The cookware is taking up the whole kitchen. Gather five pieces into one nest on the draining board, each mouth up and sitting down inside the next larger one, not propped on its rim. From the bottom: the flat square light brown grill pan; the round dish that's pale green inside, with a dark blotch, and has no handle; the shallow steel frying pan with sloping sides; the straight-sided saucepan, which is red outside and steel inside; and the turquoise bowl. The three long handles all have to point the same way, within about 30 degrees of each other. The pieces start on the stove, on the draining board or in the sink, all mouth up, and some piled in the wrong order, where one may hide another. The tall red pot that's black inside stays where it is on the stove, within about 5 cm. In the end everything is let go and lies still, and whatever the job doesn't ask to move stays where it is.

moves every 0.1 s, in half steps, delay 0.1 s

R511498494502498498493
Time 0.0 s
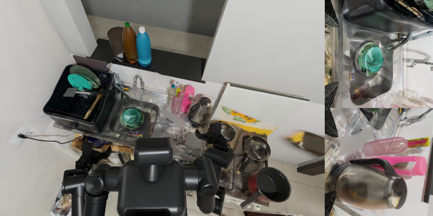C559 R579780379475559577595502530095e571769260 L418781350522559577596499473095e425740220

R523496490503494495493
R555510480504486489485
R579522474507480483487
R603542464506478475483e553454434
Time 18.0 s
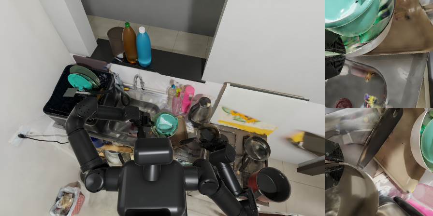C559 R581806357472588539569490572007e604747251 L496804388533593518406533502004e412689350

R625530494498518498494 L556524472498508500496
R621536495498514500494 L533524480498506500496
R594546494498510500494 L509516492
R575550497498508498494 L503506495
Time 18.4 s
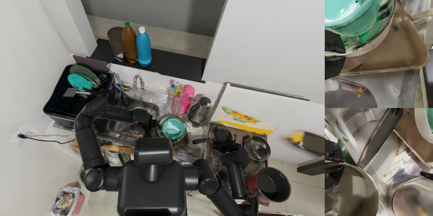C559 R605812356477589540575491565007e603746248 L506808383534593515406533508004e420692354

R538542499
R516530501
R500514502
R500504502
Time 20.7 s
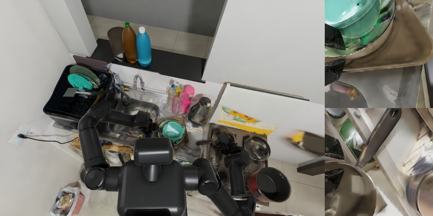C559 R613829359477588542577490563020e601750252 L507819383536592516407535508020e421701355

R505454483 L479454496
R503460481508504499500 L481440493489486496505
R497474480514508498500 L484434491476472492505
R485490470530518499505 L498438486468458489507
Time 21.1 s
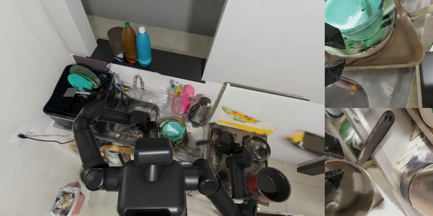C559 R613820357479586546578487561022e598749247 L503810381536592513407536499023e415696353

R482496467548526498505 L509446482461450489505
R487508449553536499506 L520458474461446489506
R495508446555540500505e372482421 L525466471462446490500
R520504450553544499506e406480450 L533472460462446490505
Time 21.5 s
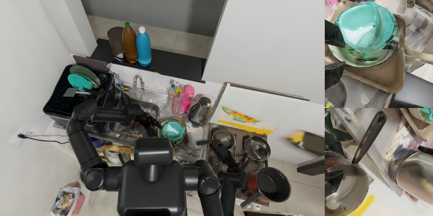C559 R612816354494563577586464536027e576751232 L505800377541591502419537454029e409696350

R539504446546548498505 L540474460464444492500
R580492468532548498507 L549480453466444494505
R613486486516546499505e504510511 L556484449466444494500
R638478512496534499505e556504517 L562490446469448495500
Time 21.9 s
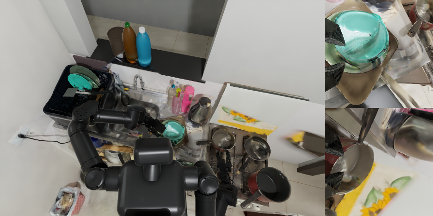C559 R624814347524538590590457494033e564750228 L513795370546589498450524417034e411700351

R640488520480522502500 L564496450473450497500
R636488535476514502500 L559504455479462498500e544564510
R631502540474512503500e616500557 L550510463484470499500e542562507
R607516540480508502500e604498559 L534514476487480498500
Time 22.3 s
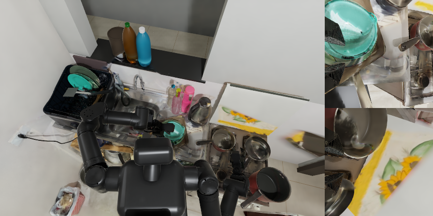C559 R652814350537550578589458485036e577752234 L524795361547588499481509402036e419709353

R582530536484502501500 L524514484492490499500
R549538522490502502500 L507510495496494501500
R527530514 L505504495
R509520505
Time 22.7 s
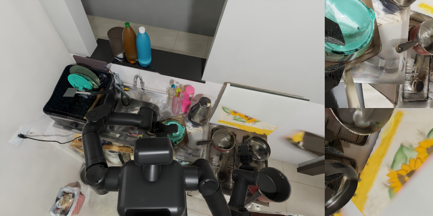C559 R666819356539557572589457487036e591752244 L528797359547588499488505401036e423714354

R501506504
hold
hold
hold
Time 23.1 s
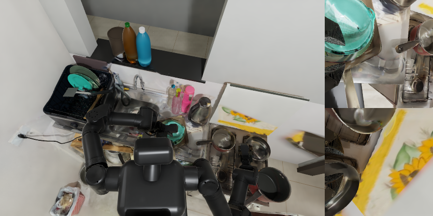C559 R667820357539557572589457487036e592753246 L528797359547588499489505401036e423715354

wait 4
R507512503 L502514502
R511524506 L505530503498502500500
R518540509496498501500 L505546503
R521548515 L507554503
R521544517 L506548499
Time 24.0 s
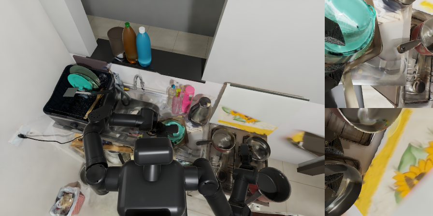C559 R670826358538559572589457488036e594754249 L530803360548588498488504401036e424717354

R519540515 L504540497
R518530511498500500482 L502524500498500500476
R514524510498500500482 L500518498498500502476
R510514508500500500480 L500508500500500502469
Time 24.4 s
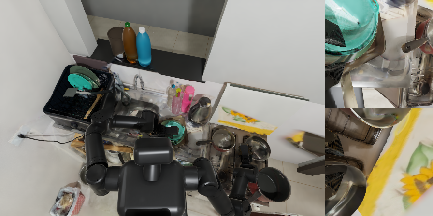C559 R673834360538559571589456489029e596756256 L531809359547588497488503401025e426720353

R505510505500500502488 L500504500500502500481
R503504504500500502481 L498496500500502500490
R500500502500500500485 L496490501500500502490
R498502500500500500491 L496468499500500502490
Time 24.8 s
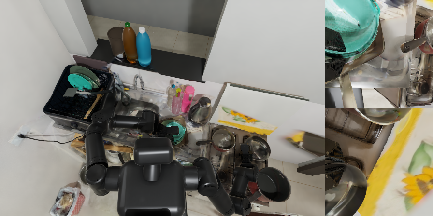C559 R674835361538560571589457489009e597756258 L531809360548588497487503401010e426720353

R500502500500500500492 L498450498
R500494498500500500492 L501438506
R500486498 L499434508504500499493
R502462500 L484446513504498499493
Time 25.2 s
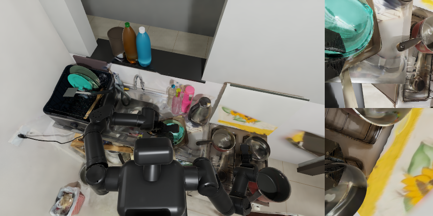C559 R674835361537560571590457489009e597756258 L530800359547588496487502401007e425716354

R506438499502504500492 L469460520504494499493
R492408503502512500492 L428472531504488499493
R476392502500520500492 L401472538504484499493
R443388512504524499492 L379476542504478499493
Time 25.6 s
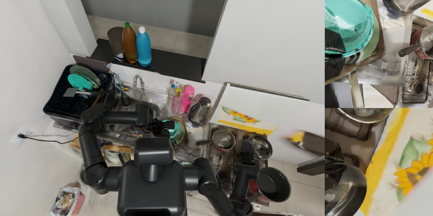C559 R672823361541561568589458484009e595755253 L520793363547588500493503400007e415712351

R421396514504528499492e444532494 L373478541504474497493
R393418517502522502492e440540506 L369482539504472497493
R384426524506516501492 L368484537506472499493
R376442524505506503492 L374486532506472499493
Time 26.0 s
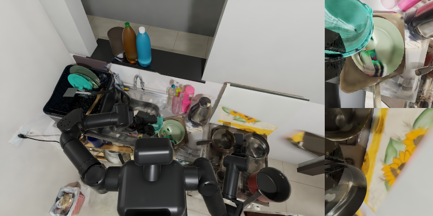C559 R655806362552561560585458469009e586760251 L494789371547587510512505401007e393708339

R376454520503502504492 L377488530504470499493
R376460520505498503492 L400490522504474499493
R371466519505496503492 L422492516504478499493
R371472515503492504492 L451494509504486499493
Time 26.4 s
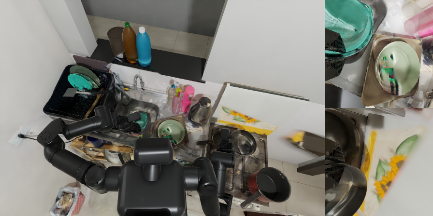C559 R630798366551562560586461467009e577765253 L472788376545587521531507405007e379706323

R369474517503488504492 L468496504502490500493
R369478515503484504492e482504499 L488498500
R368482513503482504492e487502498
R372486510500480502492
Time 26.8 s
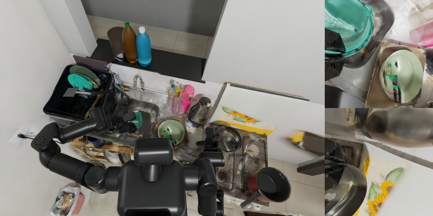C559 R603793369544562565589463474009e571767254 L466787376543587524537508407007e375705318

R370488511500480502492
R368488511503476504492
R368488511503474504492
R372490508502472502492
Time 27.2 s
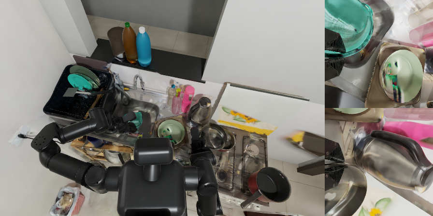C559 R577792371532562571593465488009e569768255 L466787376544587525537508407007e375705318

R368492511502470502492
R370494511503468504492
R368496511503466504492
R372498510502466502492
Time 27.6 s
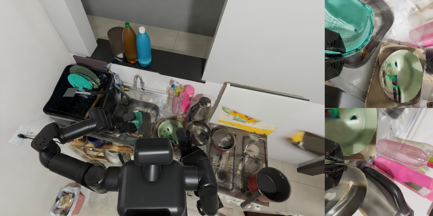C559 R550791372514562577594468508009e570769259 L466787376544587525537508407007e375705318

R370496511504464501492
R374500510504460501492e533506563
R376502514505460503492e537504571
R405504517506468501492
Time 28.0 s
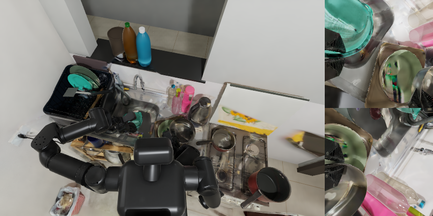C559 R522792373491562578589470534009e574770268 L466787376544587525537508407007e375705318

R422506516506472501492
R451512509502480500492
R475510508502490500492
R491502508
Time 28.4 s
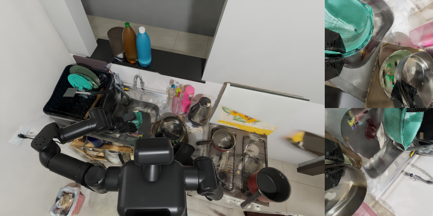C559 R508795374478561576582470548009e579770277 L466787376544587525537508407007e375705318

R497498505
R501494506
R501494506
R501494506
R501494504
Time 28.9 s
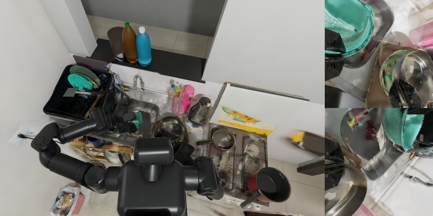C559 R507796374477560576582470549009e580770278 L466787376544587525537508407007e375705318

R501496504
R500496502
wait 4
R500516502500502498492
R501532504497506496492
R498554502495506495492
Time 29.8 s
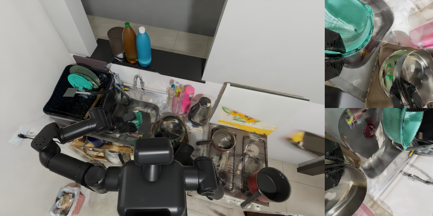C559 R508797376479560577582468547009e580770278 L466787376544587525537508407007e375705318

R496560503495508497492
R498558498495504497492
R497552494
R499536494
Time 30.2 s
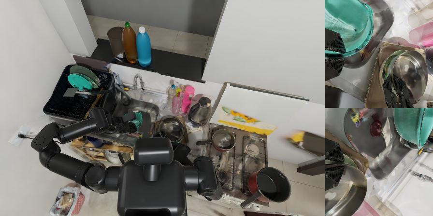C559 R508807377483561577584468544009e578770277 L466787376544587525537508407007e375705318

R503526493
R499512496
R499508496
R499506496500500500514
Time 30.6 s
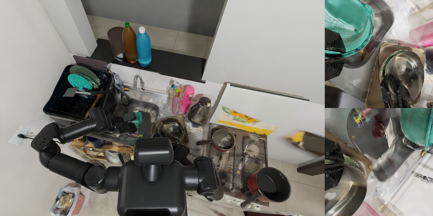C559 R508810377483562577583468545009e579770276 L466787376544587525537508407007e375705318

R499506496500500500514
R498502490498500500512
R498496486498500498506
R494478477
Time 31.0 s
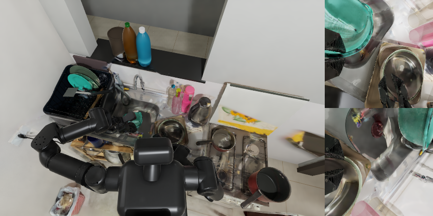C559 R508809377483561578584467544021e579770276 L466787376544587525537508407007e375705318

R488464468
R484464466
R487472470496496501500
R509492482489488498500
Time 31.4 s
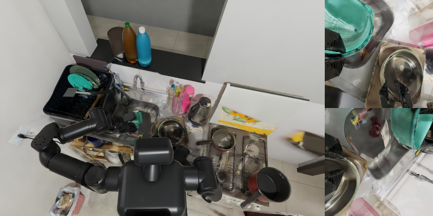C559 R506802372483561578584467544022e577770275 L466787376544587525537508407007e375705318

R532506494485480495500
R577514513479472487505
R601518519475462484505
R639512530472460479506
